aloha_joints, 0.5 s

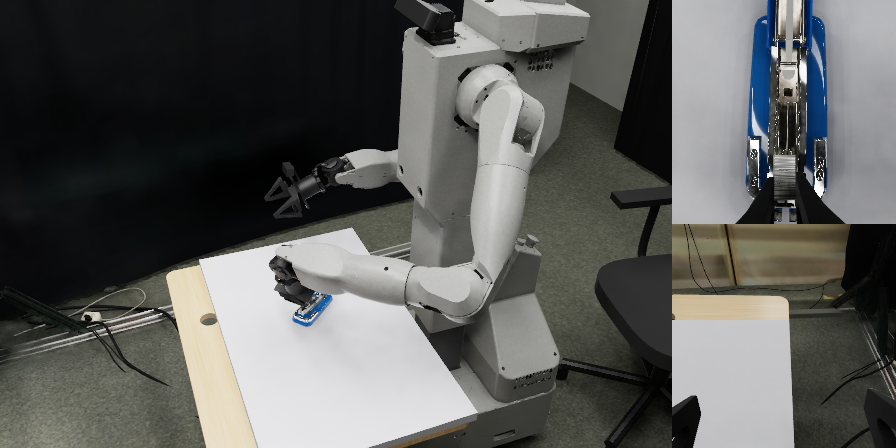R joints 30 -4 -3 125 -4 -27 1, 454 -245 152, 94 1 -35, 1 -100 1, 89. L joints 34 38 -58 -93 -19 -7 85, 470 87 57, -29 -27 -92, -65 76 -2, 12. Camera 900 1493 1311, -29 -77 -56, -94 35 0
[0.598, 0.665, -1.006, -1.618, -0.326, -0.127, 1.489, 0.13, 0.520, -0.077, -0.044, 2.189, -0.074, -0.464, 0.013, 0.99]

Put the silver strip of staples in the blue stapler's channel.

[0.599, 0.665, -1.007, -1.614, -0.328, -0.117, 1.498, 0.00, 0.520, -0.077, -0.044, 2.189, -0.074, -0.464, 0.013, 0.99]
